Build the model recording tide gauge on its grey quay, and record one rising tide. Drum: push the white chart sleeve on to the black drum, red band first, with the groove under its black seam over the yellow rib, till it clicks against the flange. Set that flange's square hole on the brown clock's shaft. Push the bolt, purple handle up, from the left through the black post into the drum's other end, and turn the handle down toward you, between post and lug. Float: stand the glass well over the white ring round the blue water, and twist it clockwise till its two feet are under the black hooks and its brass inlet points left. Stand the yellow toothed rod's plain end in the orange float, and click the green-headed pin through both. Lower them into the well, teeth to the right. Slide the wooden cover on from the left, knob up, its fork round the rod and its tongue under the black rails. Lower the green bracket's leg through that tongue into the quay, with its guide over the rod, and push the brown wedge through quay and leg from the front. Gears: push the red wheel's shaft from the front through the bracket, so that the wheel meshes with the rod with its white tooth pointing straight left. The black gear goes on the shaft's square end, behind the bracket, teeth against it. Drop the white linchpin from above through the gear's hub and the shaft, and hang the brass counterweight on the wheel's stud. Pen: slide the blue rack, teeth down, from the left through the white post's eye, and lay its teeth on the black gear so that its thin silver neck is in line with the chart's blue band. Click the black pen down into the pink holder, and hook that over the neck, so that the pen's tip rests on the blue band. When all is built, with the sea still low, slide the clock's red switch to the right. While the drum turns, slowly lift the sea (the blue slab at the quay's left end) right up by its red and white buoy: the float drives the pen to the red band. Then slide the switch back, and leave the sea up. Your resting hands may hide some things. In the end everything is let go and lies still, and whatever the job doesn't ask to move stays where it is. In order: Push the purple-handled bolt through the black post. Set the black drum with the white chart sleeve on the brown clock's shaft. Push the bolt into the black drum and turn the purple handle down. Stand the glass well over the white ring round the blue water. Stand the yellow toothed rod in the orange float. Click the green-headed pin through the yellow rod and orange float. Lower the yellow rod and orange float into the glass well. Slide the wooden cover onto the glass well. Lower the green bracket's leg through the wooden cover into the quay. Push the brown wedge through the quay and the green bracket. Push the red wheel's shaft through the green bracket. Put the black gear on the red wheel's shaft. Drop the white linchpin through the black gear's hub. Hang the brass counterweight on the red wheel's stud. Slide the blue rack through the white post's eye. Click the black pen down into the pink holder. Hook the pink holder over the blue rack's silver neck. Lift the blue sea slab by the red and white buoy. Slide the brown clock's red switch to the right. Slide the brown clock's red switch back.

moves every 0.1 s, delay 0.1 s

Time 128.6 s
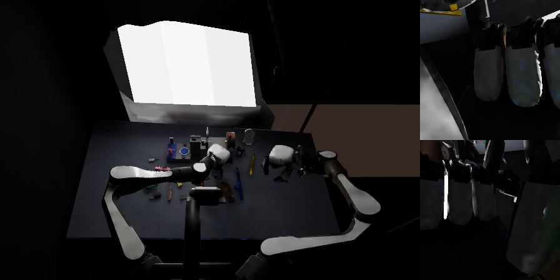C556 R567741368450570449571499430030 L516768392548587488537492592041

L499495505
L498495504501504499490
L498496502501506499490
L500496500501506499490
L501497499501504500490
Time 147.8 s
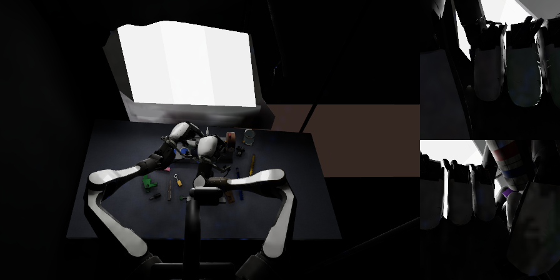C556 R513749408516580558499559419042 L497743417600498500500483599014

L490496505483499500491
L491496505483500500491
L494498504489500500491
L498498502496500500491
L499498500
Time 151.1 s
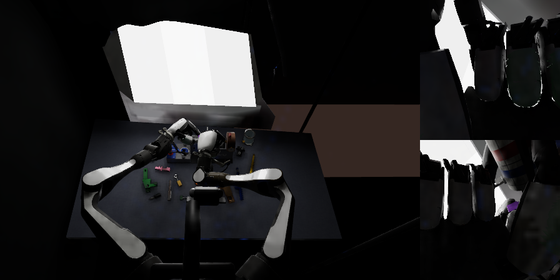C556 R513750415517580558499559419042 L493742419600500500500508600014

R500501507
R499501504
hold
hold
hold
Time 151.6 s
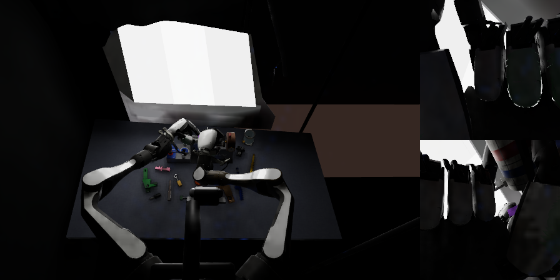C556 R513750417517580558499559419042 L493742419600500500500508600014

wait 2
R502500500
R504500500
R505501499
R505501499
R504500500497500499490
R504499500494500499490
R503500500502500500490
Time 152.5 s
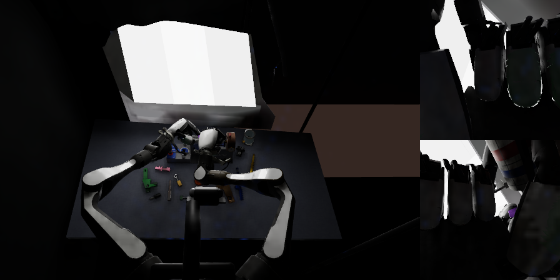C556 R514750417517581556500557418042 L493742419600500500500508600014

R503501499511500501490
R505501498505500499490
R507501499496501498490
R505500500496500500490
R506501500
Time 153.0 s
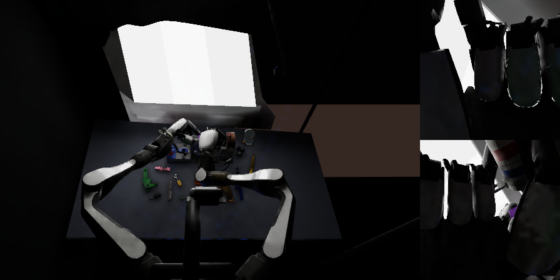C556 R514750417516579559500560420042 L493742419600500500500508600014

R505502499
R503502499
R503501499
R502501500
R502501500
R502502499
R502501499
R502501500
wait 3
L503501500
L506501499
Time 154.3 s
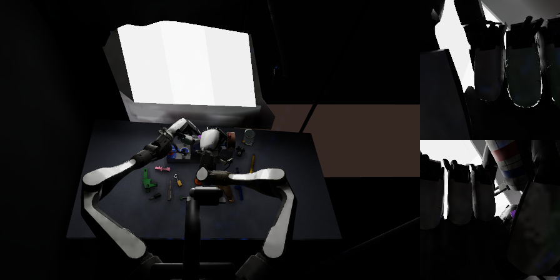C556 R515750417515580558500559419042 L493742419600500500500508600014

L507501499501501499491
L505500500
L506501500
L507500500
L507500500
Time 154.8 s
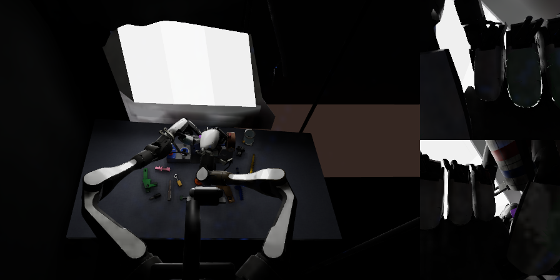C556 R515750417515580558500559419042 L494743419600500500500507600014

L506500500500500499491
L506500500
L506500500500500498491
L507500500
L507500500
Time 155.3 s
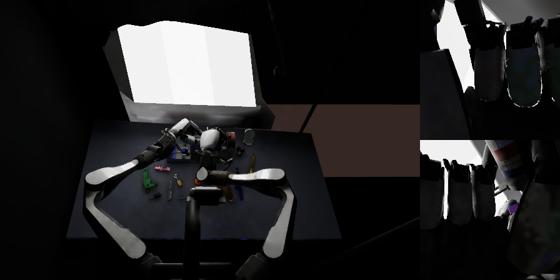C556 R515750417515580559500559419042 L496743419600498500500507600014

L507500499
L506500500
L505500500
L503500500
L502500500
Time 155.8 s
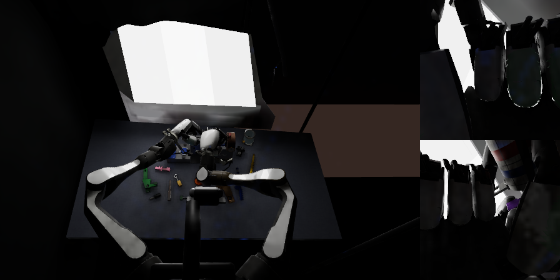C556 R515750417515580559500559419042 L498743419600497501500507600014

hold
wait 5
L500501499499500495491
L499502499498500490491
L499503499499500493491
L500503499
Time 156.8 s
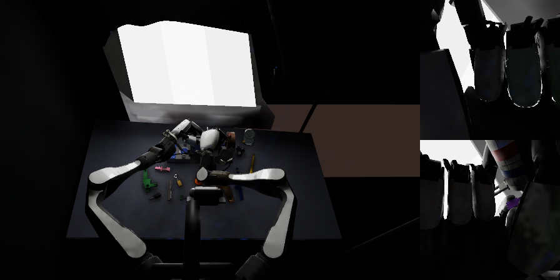C556 R515750417515580559500559420042 L498743419599489501500508600014

hold
hold
hold
hold
hold
L502500500
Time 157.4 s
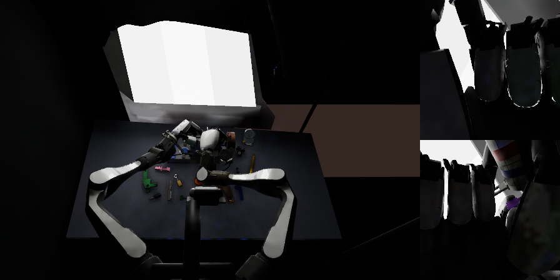C556 R515750417515580559500559420042 L498743419599488501500508600014

L504498500
L503499500
L500500500
hold
hold
hold
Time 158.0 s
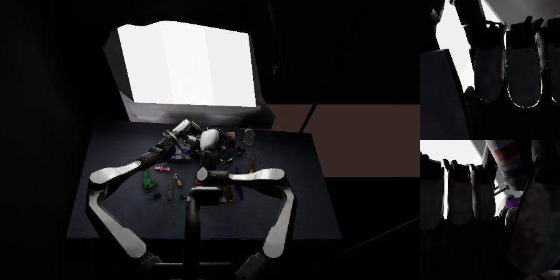C556 R515750417515580559500559419042 L499743419599488501500508600014

R500498500 L499501499500500498491
R501497500500501500490 L498501499500500496491
R501497500 L499501499500500497491
hold
hold
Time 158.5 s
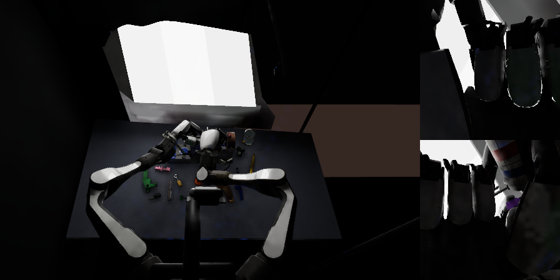C556 R515750417515580558500559419042 L498743419599485501501508600014

hold
L501499500
L503498500
L505498500
L506499499
L500500500
L500500500
hold
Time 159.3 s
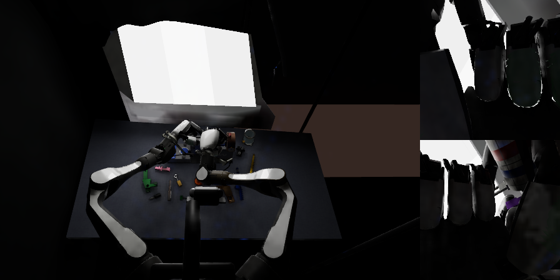C556 R515750417515580558500559419042 L499743419599485501500508600014

hold
hold
L498499500500499500491
L495497500501499501491
L496497500
L497497500
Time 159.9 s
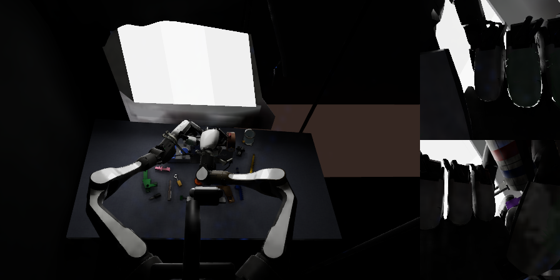C556 R515750417515580558500559419042 L499743419599485501500508600014

L499498499
L499498499
L500498499
L500498499
L500498499
L500498499
L503499498
L506499498
L507500497499501499491
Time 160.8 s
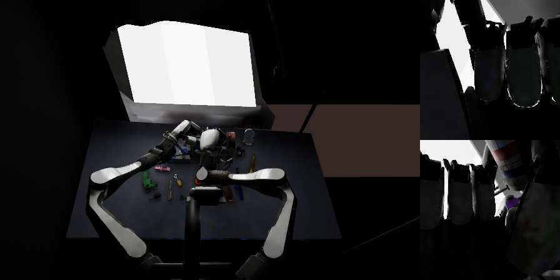C556 R515750417515580558500559419042 L499743419599486501500507600014

L506500498
L504499499
L503499499
L503499499
L503499499
L503499499
L503499499
L503499499
L503499500
L500500500
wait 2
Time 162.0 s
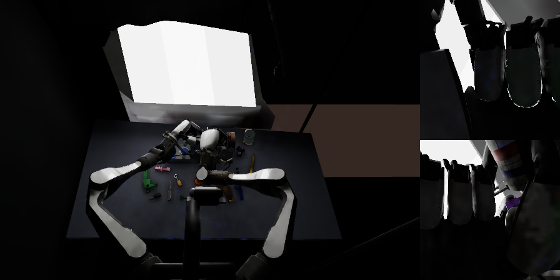C556 R515750417515580558500559419042 L499743419599486501500508600014

hold
R499502500 L497500501
R498503500 L495499501
R497505500 L493500502
R497505500 L493500502
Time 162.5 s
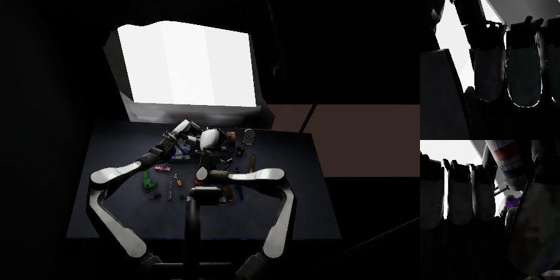C556 R515750417516580558499559419042 L499743419599485501501508600014

R497504500 L494500502
R497503500 L494499502
R497503500 L494499502
R497503500 L494500502
R497503500 L494500502
R498502500 L494499502
R498502500 L494499502
R498502500 L494499502
R498502500 L494500502
R498501500 L496500501
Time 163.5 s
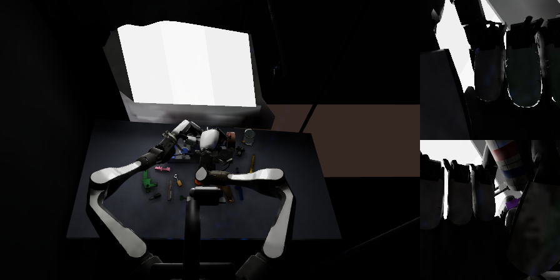C556 R515750417516579559499560420042 L499743419599485500501508600014

R498501500 L496500501
R498501500 L496500501
L496500501
L499500500
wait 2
L498499501
L497499501
L498499501
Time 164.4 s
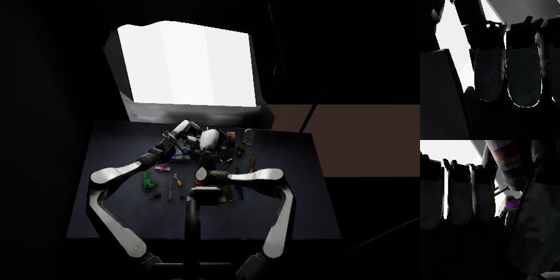C556 R515750417516579559499559420042 L499743419599485501501508600014

hold
hold
L499501500
L499501500500500499491
hold
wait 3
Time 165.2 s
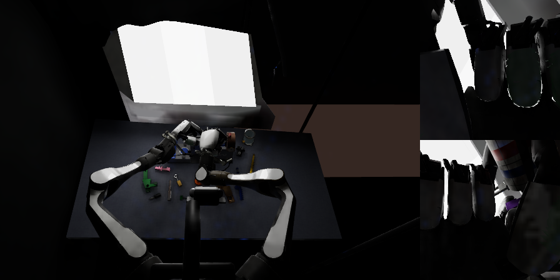C556 R515750417516579558499559420042 L498743418599485501501508600014

L501500501
hold
hold
L499500502
L498500502
L498500502
L499500502
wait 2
R501498500 L496499502
R502496501 L494498503501499501491
R502496501 L495498503
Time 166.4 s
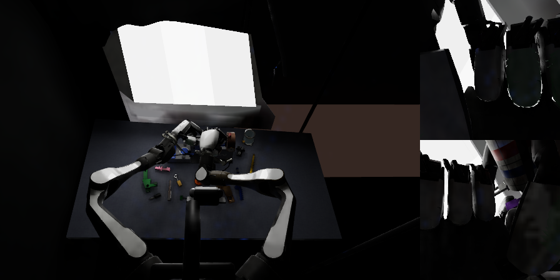C556 R515750417516580558499559419042 L498743419599484500501508600014

R502498501 L497498502
R502498500 L498499501
R501498500 L498499501
R501498500 L498499501
R502498501 L498499501
R502498501 L498499501
R501498500 L498499501
